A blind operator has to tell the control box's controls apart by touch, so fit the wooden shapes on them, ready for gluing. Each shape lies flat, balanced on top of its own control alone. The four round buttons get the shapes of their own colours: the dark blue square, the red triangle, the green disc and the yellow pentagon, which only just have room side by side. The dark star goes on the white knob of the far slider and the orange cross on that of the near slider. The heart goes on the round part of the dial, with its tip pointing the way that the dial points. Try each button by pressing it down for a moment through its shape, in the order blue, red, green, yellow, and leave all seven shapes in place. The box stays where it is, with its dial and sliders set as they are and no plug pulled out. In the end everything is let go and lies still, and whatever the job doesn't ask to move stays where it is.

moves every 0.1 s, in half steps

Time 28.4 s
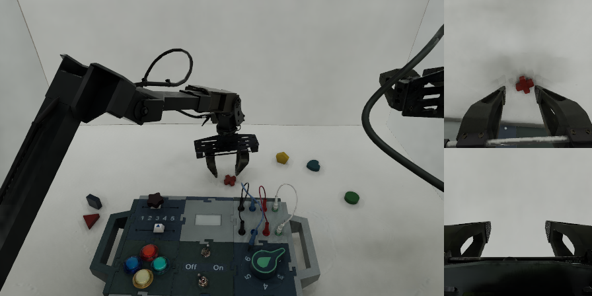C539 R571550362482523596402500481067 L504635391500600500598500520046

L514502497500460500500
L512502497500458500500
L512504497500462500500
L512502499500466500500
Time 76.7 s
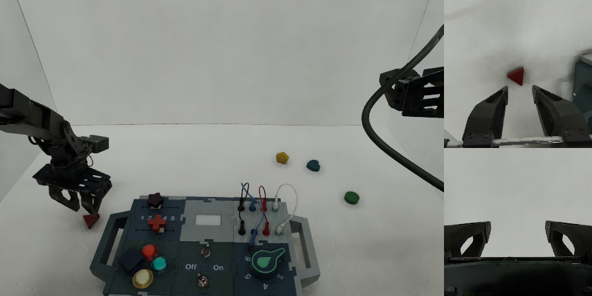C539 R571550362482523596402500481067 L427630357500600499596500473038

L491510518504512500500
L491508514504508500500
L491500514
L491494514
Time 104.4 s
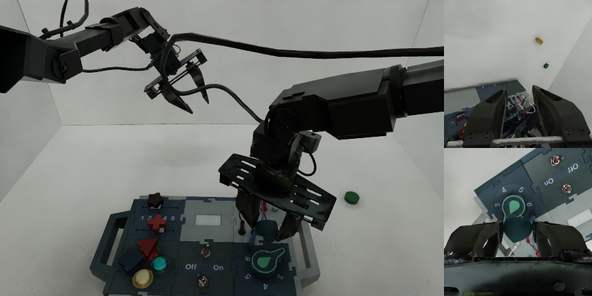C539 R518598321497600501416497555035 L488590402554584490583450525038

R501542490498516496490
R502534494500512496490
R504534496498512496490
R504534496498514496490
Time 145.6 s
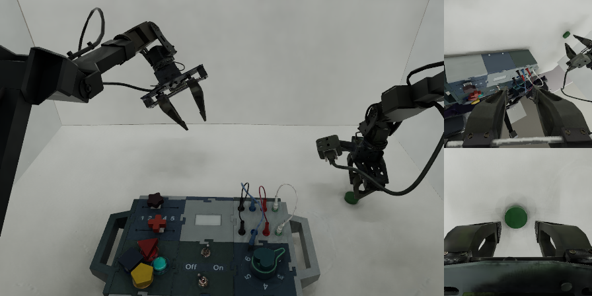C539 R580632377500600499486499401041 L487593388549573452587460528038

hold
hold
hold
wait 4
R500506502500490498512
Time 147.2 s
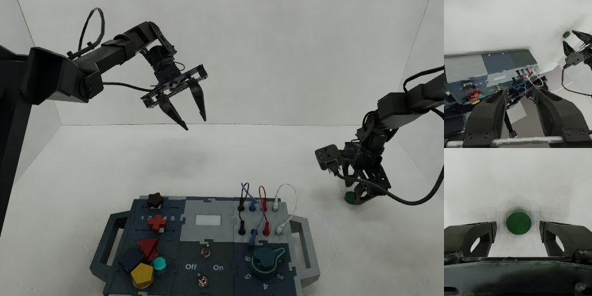C539 R580637378500600500504500400052 L487593388549573452587460528038

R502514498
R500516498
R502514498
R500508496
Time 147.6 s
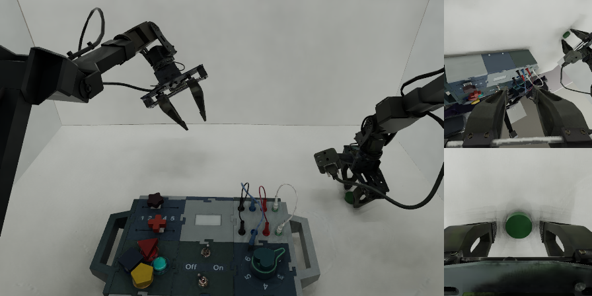C539 R580639378500600500504500400052 L487593388549573452587460528038

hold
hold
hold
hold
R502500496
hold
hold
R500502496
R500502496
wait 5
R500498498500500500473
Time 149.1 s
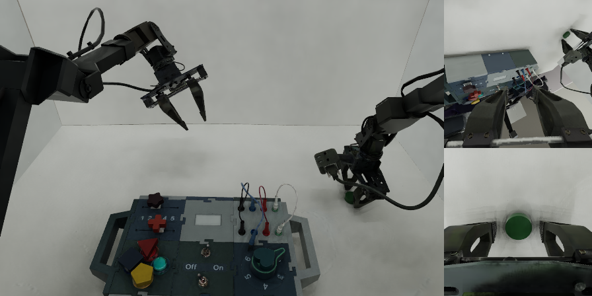C539 R581639378500600500504500400052 L487593388549573452587460528038

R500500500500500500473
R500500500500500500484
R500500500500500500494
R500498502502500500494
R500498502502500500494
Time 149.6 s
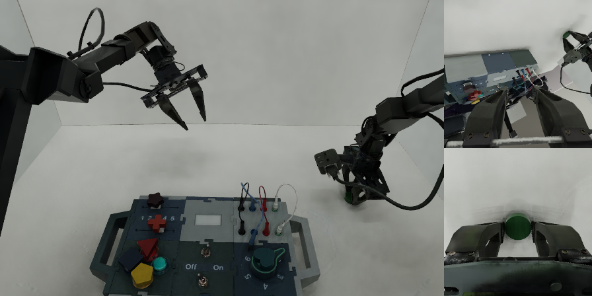C539 R581639378500600500504500400032 L487593388549573452587460528038

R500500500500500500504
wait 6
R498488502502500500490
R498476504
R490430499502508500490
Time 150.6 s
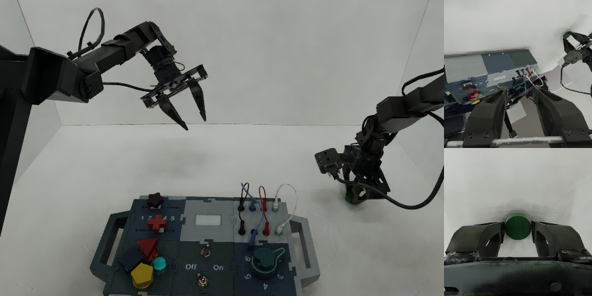C539 R581637377500600500503500400032 L487593388549573452587460528038

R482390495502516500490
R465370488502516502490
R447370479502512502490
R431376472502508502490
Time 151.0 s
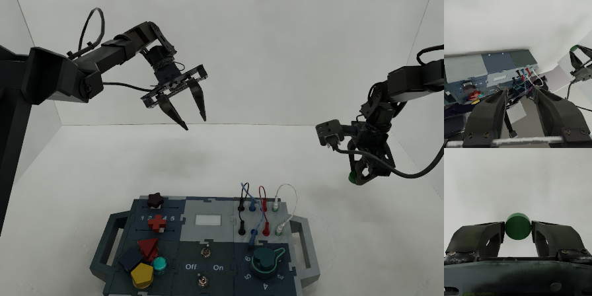C539 R576617374500600500492499400032 L487593388549573452587460528038

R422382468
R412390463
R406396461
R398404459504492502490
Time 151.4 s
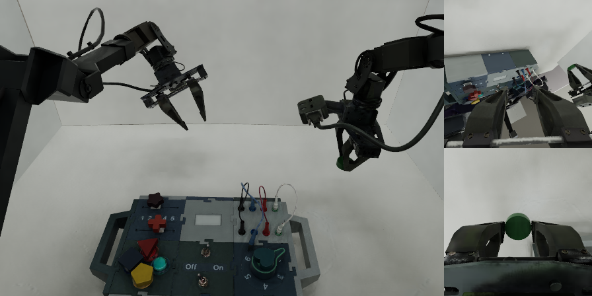C539 R564602367500600498490498400032 L487593388549573452587460528038

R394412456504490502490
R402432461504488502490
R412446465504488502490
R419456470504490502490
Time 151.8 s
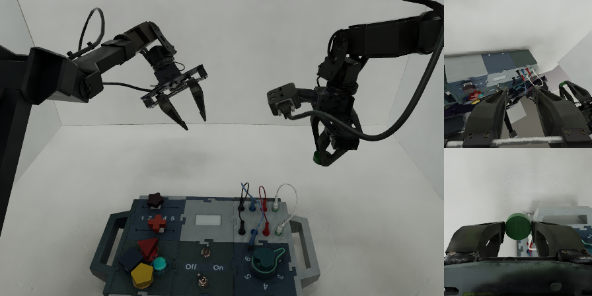C539 R547591358501600498497498400032 L487593388549573452587460528038

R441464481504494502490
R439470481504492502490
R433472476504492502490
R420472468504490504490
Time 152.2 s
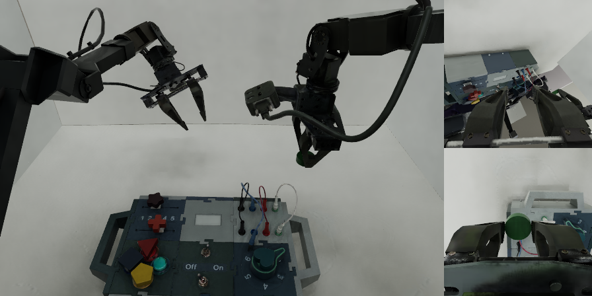C539 R539588354501600498500498400032 L487593388549573452587460528038

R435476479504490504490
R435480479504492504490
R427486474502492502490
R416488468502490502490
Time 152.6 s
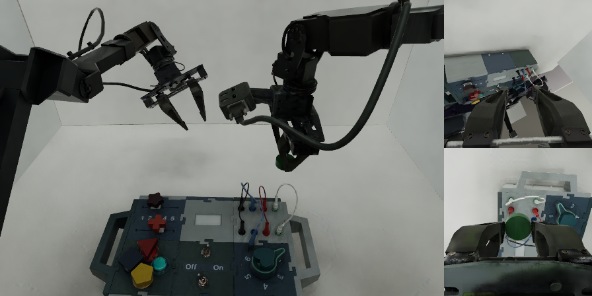C539 R527585348500600499505499400032 L487593388549573452587460528038

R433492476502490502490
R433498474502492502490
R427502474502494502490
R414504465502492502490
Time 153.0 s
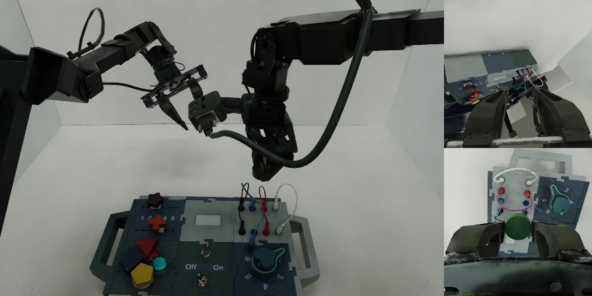C539 R517586342501600499509499400032 L487593388549573452587460528038

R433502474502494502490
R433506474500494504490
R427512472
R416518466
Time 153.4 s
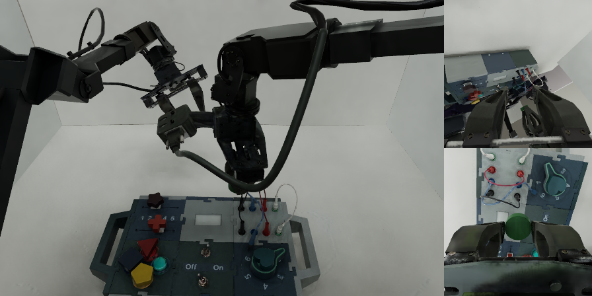C539 R507588337501600499511499401032 L487593388549573452587460528038

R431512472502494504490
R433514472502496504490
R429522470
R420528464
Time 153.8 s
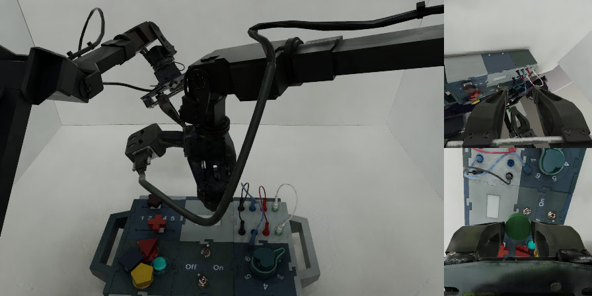C539 R497593332501600499512499401032 L487593388549573452587460528038

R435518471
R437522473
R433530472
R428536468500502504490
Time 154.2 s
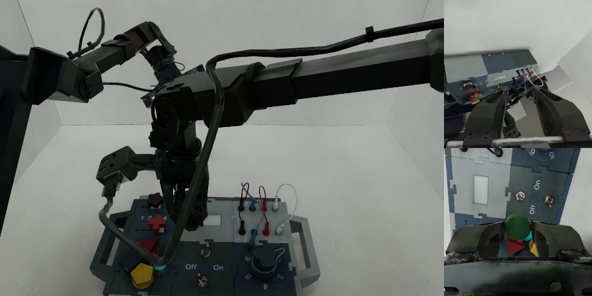C539 R490598328501600499512499401032 L487593388549573452587460528038

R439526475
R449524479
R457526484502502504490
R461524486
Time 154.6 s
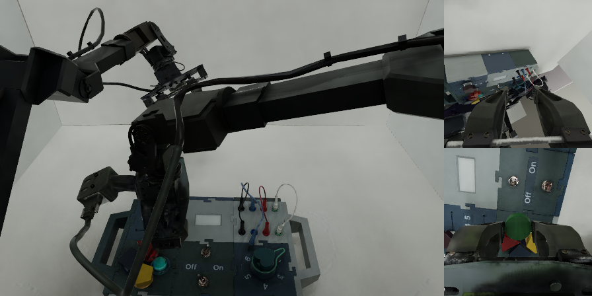C539 R483604324501600499510499401031 L487593388549573452587460528038

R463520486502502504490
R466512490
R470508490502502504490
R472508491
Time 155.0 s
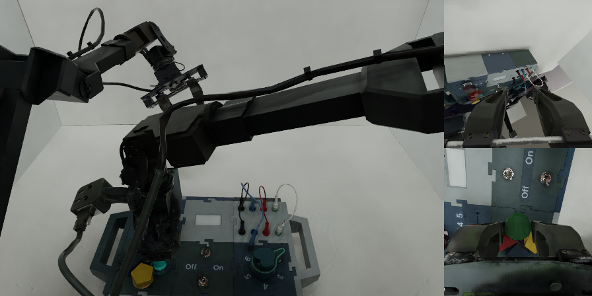C539 R480609322502600499508498400031 L487593388549573452587460528038

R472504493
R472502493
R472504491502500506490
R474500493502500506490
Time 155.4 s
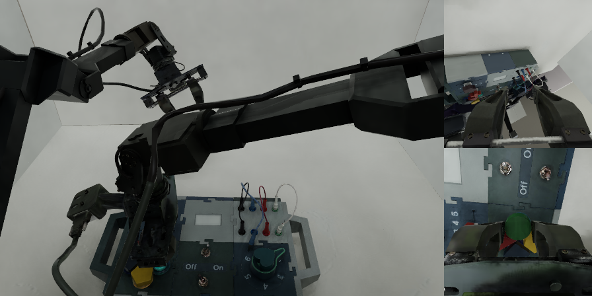C539 R478611322501600499507499400031 L487593388549573452587460528038

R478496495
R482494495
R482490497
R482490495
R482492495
